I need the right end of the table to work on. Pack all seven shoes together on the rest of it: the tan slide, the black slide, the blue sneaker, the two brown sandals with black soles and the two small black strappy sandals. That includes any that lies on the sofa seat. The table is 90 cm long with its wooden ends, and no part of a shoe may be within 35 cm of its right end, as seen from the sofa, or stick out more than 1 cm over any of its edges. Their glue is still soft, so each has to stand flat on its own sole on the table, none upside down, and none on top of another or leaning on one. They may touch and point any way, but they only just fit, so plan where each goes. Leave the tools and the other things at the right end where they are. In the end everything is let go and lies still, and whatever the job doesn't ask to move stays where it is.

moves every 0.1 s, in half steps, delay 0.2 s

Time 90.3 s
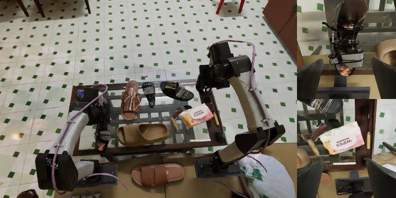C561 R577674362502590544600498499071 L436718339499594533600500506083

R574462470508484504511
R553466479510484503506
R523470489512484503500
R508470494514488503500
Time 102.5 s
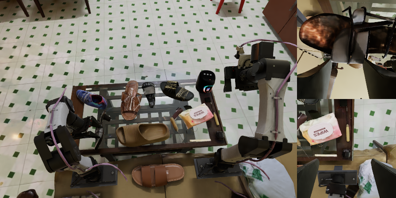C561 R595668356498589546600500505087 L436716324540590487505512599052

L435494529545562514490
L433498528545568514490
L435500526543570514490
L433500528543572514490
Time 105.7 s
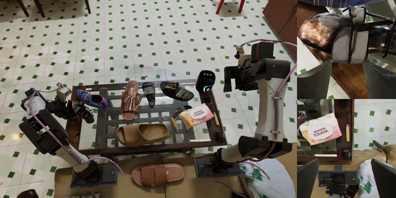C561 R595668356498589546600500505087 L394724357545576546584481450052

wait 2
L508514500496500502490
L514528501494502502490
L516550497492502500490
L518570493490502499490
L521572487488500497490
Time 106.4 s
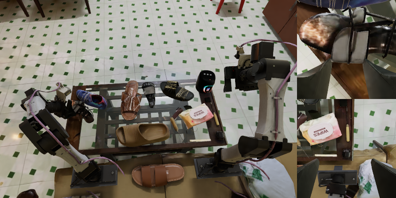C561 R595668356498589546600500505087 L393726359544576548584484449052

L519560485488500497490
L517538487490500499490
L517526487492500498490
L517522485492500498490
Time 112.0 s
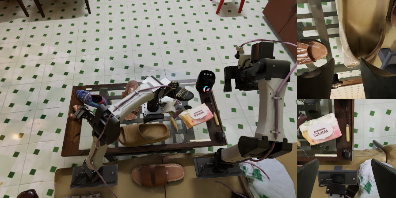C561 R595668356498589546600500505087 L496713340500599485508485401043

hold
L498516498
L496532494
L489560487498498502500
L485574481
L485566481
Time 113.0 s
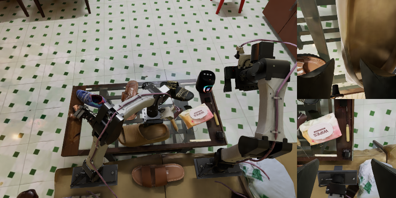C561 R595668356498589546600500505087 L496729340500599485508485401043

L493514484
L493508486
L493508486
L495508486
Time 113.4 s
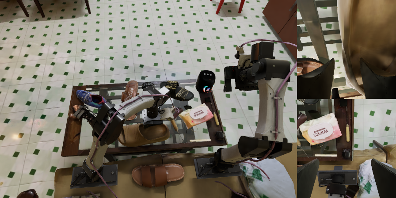C561 R595668356498589546600500505087 L496730340500599486509486401043

L495508486
L497504488498500500460
L500500492500500500460
L500496498500500498480
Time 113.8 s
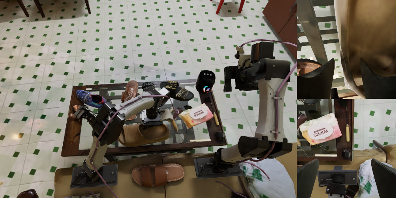C561 R595668356498589546600500505087 L495732338499599485509485402021

L502496494500500498485
L502496494500500498486
L502494494500500498486
L502494496
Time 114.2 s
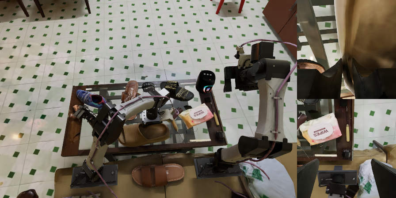C561 R595668356498589546600500505087 L495732339499599486509486401015

L502494496
L502494498
L502494500
L502496500
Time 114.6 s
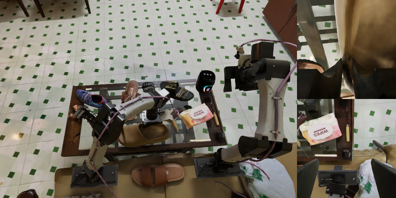C561 R595668356498589546600500505087 L495732338499599485509486401015

L504496502
L502496502
L502496502
L502496502
L502496502
L502496502
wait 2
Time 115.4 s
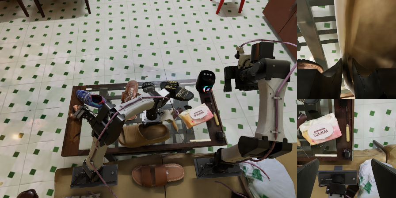C561 R595668356498589546600500505087 L495732338499599485509485402015

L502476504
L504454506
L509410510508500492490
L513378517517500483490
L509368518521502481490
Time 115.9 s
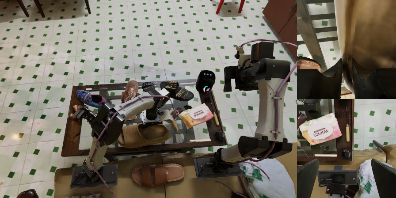C561 R595668356498589546600500505087 L494727337498599483509483402015

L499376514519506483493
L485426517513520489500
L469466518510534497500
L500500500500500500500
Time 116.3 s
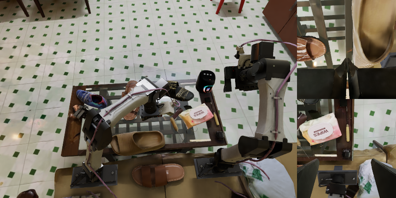C561 R595668356498589546600500505087 L495706337510599492505492400000

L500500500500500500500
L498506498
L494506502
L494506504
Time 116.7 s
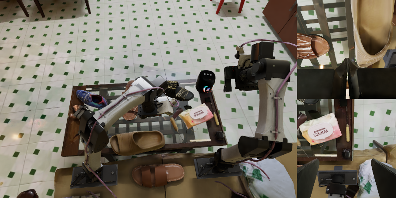C561 R595668356498589546600500505087 L494703337512599493501493400000

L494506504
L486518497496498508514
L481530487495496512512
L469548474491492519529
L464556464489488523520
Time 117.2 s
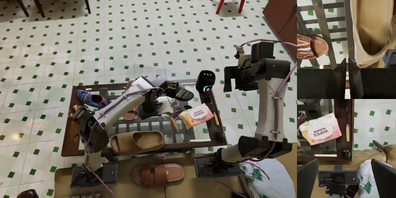C561 R595668356498589546600500505087 L493705336510599491502491400013

L470546470493490520521
L477536477495492518510
L485522491501494512506
L490514499502496508500
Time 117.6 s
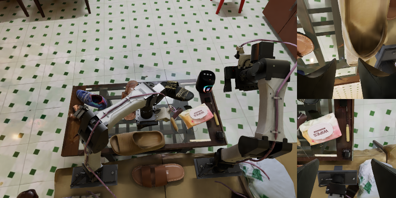C561 R595668356498589546600500505087 L489712330501599484508484402042

L494508502504500506500
L494506504
L496506504
L496506504
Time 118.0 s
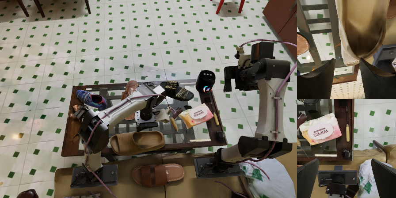C561 R595668356498589546600500505087 L488713329499599483510483402042

L496506502
L496504502
hold
hold
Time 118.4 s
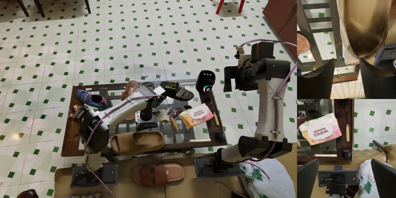C561 R595668356498589546600500505087 L487714329498599485509485402042

hold
hold
L500516494498498498500
L499532490
L501554484498498496500
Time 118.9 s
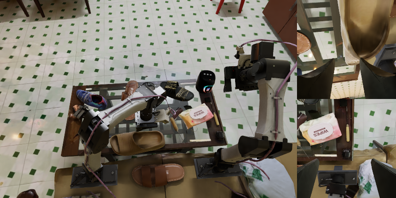C561 R595668356498589546600500505087 L487715330498599486509486401042

L505566482496498496500
L505562480496498498500
L505554480494498498500
L505544484494498498500
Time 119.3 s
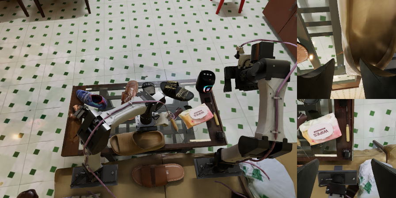C561 R595668356498589546600500505087 L488725328499599487509487401042

L507540488494498500500
L506528492494498500500
L504520492492498500500
L502516492492498502500
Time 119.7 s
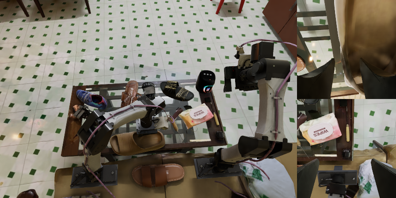C561 R595668356498589546600500505087 L488730327501599488510488401042

L502516492492500502500
L502516492492500502500
L502516492492500502500
L500516492492500502460
L500512494494500502460
L500506496496500500480
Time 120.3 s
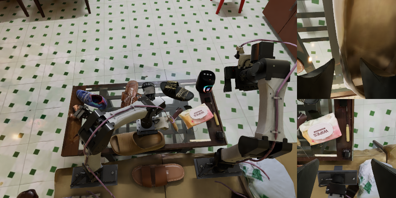C561 R595668356498589546600500505087 L489731327500599487510487401021

L500504496496500500486
L500502498498500500487
L502502498498500500487
hold
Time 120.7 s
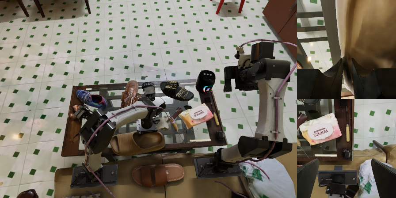C561 R595668356498589546600500505087 L489732327500599486510486402014

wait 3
L504476502
L504454504
L508408508506500494490
L513372517515500485490
L511356525521506481490
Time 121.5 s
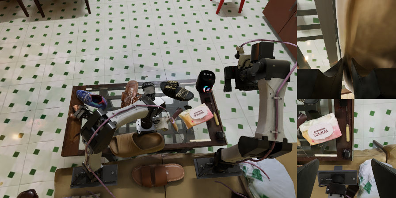C561 R595668356498589546600500505087 L487728325497598481511481402014

L503346528525512477490
L488370535525528479490
L474400539525542483490
L452434547522562491490
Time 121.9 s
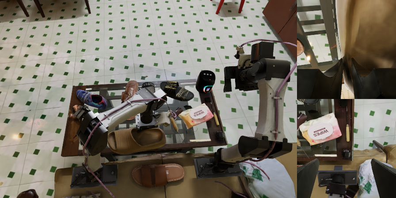C561 R595668356498589546600500505087 L488710326502599484505484401014

L439452555522578495490
L429462562524588499490
L423470560524594501490
L425490550518588507490
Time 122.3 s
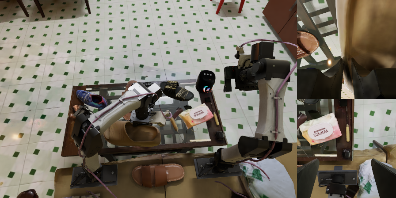C561 R595668356498589546600500505087 L481705332501599487469488406014

L432506548514582507490
L448536537509562510490
L462558530505546510490
L471552518503530510490
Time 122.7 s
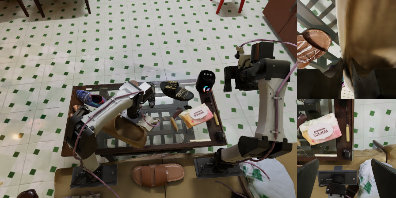C561 R595668356498589546600500505087 L473712337495599487438487422014

L477544513501518510490
L479524513503510510490
L481506513507506510490
L481494513508504508490
